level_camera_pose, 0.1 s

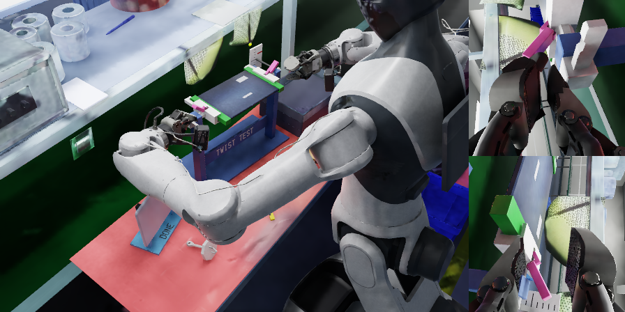R 175 797 1217, -90 16 -41, -17 -99 -2, 34. L -131 809 998, 48 20 85, -10 98 -17, 0. Camera 1140, 0 69 72, 100 0 0
R544699554410516459483401498034 L467702500548520585490598483000

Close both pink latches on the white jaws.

R545701558411518457482402496034 L466702501546523586488597480000
